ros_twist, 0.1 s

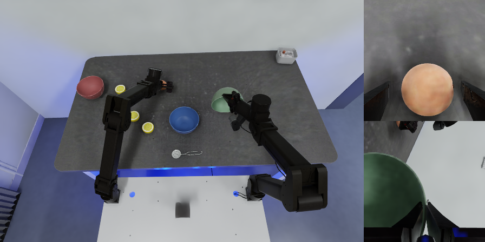R 361 -189 235, 79 56 -24, 4 35 94, 4. L 604 117 34, 69 -15 -71, -21 -98 0, 79. Camera -163 -17 920, 51 2 -86, -1 -100 -2

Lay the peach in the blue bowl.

right_twist: {linear: {x: 0.000, y: 0.000, z: 0.000}, angular: {x: 0.00, y: 0.00, z: 0.00}}
right_gripper: {position: 0.000}
left_twist: {linear: {x: 0.000, y: 0.007, z: -0.001}, angular: {x: 0.03, y: 0.01, z: 0.04}}
left_gripper: {position: 0.076}
